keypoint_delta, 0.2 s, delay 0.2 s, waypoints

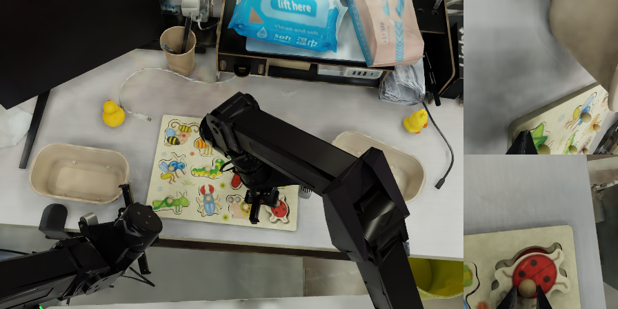R 94 818 264, 37 90 -22, -20 -16 -97, 11. L -143 831 242, 15 76 63, -15 -61 78, 0. Camera 850, 2 91 40, 100 -2 0

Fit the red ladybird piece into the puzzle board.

R501502500501497486505500507 L497506495498505494498504494
